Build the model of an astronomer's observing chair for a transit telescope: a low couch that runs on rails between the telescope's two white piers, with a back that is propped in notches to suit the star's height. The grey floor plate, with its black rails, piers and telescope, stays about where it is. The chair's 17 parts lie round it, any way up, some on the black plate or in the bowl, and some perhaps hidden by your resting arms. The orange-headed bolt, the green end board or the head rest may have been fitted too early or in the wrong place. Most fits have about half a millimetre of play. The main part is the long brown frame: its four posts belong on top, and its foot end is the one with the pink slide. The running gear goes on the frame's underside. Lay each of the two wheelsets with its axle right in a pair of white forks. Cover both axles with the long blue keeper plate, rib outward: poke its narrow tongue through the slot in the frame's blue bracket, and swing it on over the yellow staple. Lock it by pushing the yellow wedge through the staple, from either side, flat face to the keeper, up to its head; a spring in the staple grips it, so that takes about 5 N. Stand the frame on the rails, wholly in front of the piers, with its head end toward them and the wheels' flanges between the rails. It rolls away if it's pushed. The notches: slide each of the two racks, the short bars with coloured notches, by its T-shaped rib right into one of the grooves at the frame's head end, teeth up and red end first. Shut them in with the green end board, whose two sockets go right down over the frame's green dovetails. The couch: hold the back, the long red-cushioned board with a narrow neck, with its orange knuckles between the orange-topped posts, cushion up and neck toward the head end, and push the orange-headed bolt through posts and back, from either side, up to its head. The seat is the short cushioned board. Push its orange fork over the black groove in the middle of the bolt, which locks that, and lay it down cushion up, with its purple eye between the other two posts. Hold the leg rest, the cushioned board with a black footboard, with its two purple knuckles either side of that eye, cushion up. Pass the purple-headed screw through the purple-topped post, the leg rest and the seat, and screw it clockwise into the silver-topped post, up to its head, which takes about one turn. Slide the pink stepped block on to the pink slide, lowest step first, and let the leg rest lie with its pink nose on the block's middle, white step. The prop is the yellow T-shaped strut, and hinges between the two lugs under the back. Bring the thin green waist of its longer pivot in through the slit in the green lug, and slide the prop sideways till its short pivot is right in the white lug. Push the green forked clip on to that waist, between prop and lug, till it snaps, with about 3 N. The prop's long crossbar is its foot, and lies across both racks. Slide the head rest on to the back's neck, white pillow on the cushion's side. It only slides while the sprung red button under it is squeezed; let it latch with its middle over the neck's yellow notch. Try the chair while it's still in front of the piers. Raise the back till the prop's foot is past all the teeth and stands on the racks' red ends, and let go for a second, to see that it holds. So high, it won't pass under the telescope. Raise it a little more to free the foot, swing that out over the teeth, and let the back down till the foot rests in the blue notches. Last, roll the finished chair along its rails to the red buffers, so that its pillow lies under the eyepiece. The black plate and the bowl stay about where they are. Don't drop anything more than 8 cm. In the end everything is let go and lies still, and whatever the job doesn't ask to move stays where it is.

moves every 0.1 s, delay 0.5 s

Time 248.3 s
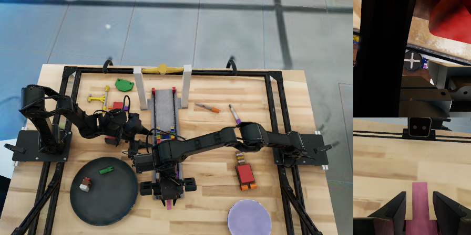C567 R500740273505571430400501494027 L481750334587548491495528596052

R499492506498506501500 L487496507502502506500
R499495504498504500500 L492496505502502503500
R500496502499504500500 L494498508501502503500
R499495502498504501500 L494498510502502503500
R499496503498505501500 L492499513502502504500
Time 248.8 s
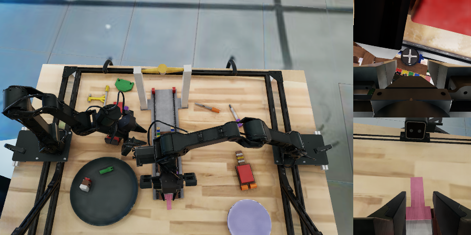C567 R500736276501570428400500499027 L475748336584553490495526597052

R499496503498505501500 L492499512502502504500
R499496502498505500500 L492498513502502504500
R500495501498505500500 L492499512502502505500
R500495503498505501500 L492499513502502504500
R500496502498504501500 L492499512502502504500
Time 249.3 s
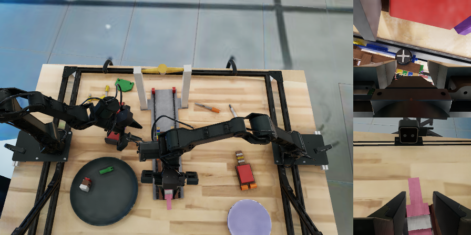C567 R500733277494567426400498507027 L471747341580559489497523597052

R499497503498505500500 L492499512502502503505
R499497503498505500500 L493499513501501503505
R499497503498505501500 L493500513501501504500
R500497503498505501500 L493499514502501503500
R500495503498504501500 L493499513502502503500
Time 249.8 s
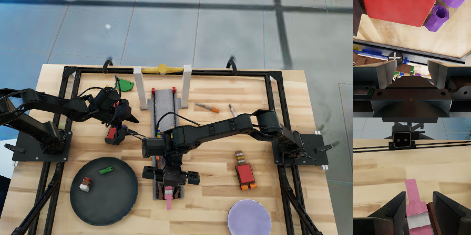C567 R499731278487565425401497515027 L467747347575565488499520598052

R500495503498505500500 L493499513501502503500
R500496503498505501500 L494499513501502504500
R499497502498505501500 L493500513502502504500
R499498503499503501500 L495500509
R499498502499503500500 L495499510501501502500
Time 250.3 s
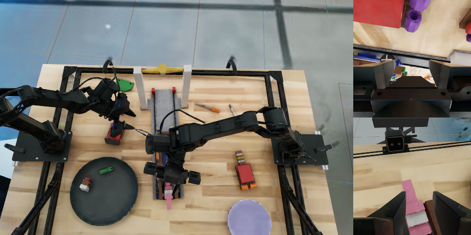C567 R499729279480562424403497523027 L464747353571569488500518598057

R500497503498504500500 L495499512501501503500
R499497503498505500500 L494499515501501503500
R500497503498505501500 L494499514502501503500
R500496504498505501500 L494499514502501503500
R500497504498505501500 L494499514502502503500
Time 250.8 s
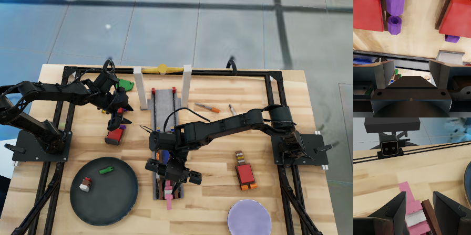C567 R499728280474560424405496529027 L461747358567573487502516599057

R499496503498504501500 L493500513501502504500
R499497503498504500500 L493500514501501504500
R500497502499503500500 L496499510
R500499503499504500500 L496499510502501502506
R500498504498504500500 L495500512502502503506
